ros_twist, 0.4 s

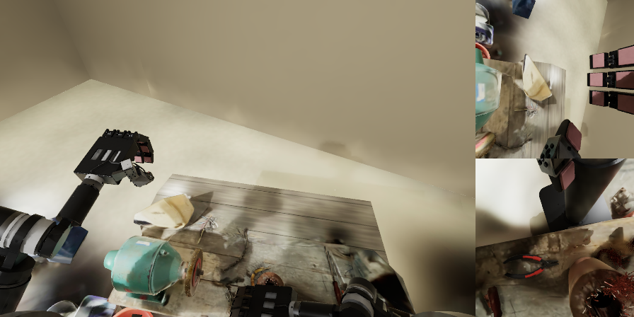R 212 -107 98, -67 46 -59, 70 13 -70, 117, tips -37 84 168, 69 209 226, 66 236 200, 65 256 169. L 603 297 440, 43 -84 -33, -82 -51 25, 65, tips -26 -97 159, -18 -165 176, -26 -185 150, -24 -204 122. Base. Camera 109 1 985, 71 0 -71, 0 -100 0

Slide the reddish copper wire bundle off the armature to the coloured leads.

right_twist: {linear: {x: -0.032, y: -0.032, z: 0.013}, angular: {x: -0.10, y: 0.11, z: 0.12}}
right_gripper: {position: 0.117}
right_thumb: {thumb_x: 0.000, thumb_y: 0.000, thumb_z: 0.000}
right_index: {index_x: 0.000, index_y: 0.000, index_z: 0.000}
right_middle: {middle_x: 0.000, middle_y: 0.000, middle_z: 0.000}
right_ring: {ring_x: 0.000, ring_y: 0.000, ring_z: 0.000}
left_twist: {linear: {x: 0.000, y: 0.000, z: 0.000}, angular: {x: 0.00, y: 0.00, z: 0.00}}
left_gripper: {position: 0.064}
left_thumb: {thumb_x: 0.000, thumb_y: 0.000, thumb_z: 0.000}
left_index: {index_x: 0.000, index_y: 0.000, index_z: 0.000}
left_middle: {middle_x: 0.000, middle_y: 0.000, middle_z: 0.000}
left_ring: {ring_x: 0.000, ring_y: 0.000, ring_z: 0.000}
cmd_vel: {linear: {x: 0.000, y: 0.000}, angular: {z: 0.000}}
